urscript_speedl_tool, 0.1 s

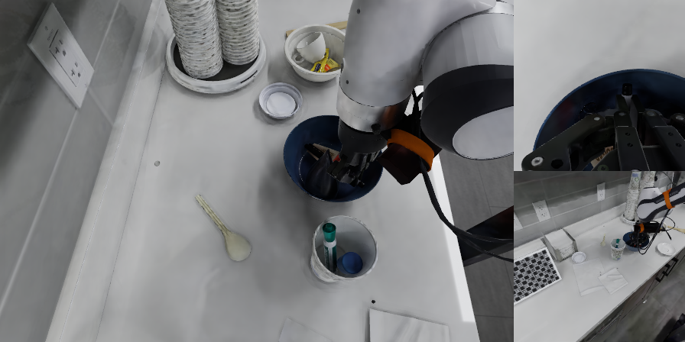R 172 527 256, 12 99 -13, -73 0 -68, 9. Camera 573, 0 89 45, 100 0 0

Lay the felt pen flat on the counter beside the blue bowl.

speedl(in_tool([0.004, -0.004, -0.016, 0.00, 0.00, 0.00]), a=5)
rq_move(254)
